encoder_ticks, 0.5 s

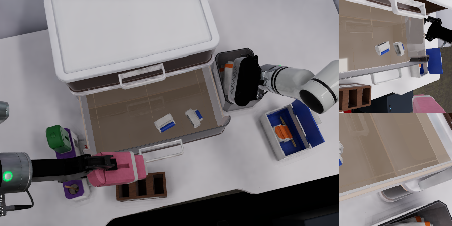R joints 27 98 -110 -75 37 53 -45, 466 -217 127, 50 16 -85, 84 -32 44, 44. L joints -25 -69 93 101 -110 -83 -31, 264 123 349, -2 -72 -70, -1 -70 72, 33. Camera 159 27 978, 27 -6 -96, -21 -98 0
2351,3163,800,1189,2470,2656,1535,44,1767,1264,3101,3202,795,1101,1694,33

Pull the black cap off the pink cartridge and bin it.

2352,3185,789,1243,2466,2609,1515,0,1789,1276,3084,3152,777,1069,1757,1
